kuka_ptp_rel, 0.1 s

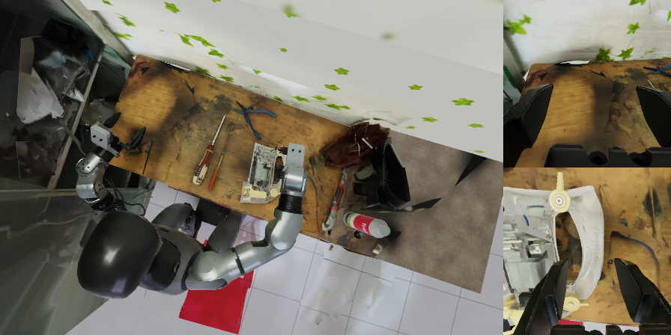R joints -77 -62 45 32 70 86 12, 311 -264 79, 16 3 -99, 12 -99 -2, 45. L joints -16 23 41 -51 -18 76 -35, 292 229 166, 94 -20 -28, -20 -98 3, 82. Camera 229 -167 940, 7 2 -100, 32 -95 0

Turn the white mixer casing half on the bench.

R: PTP_REL {A1 0.73, A2 1.39, A3 0.82, A4 1.60, A5 -1.10, A6 -2.08, A7 0.84}
R: GRIP(44.0)
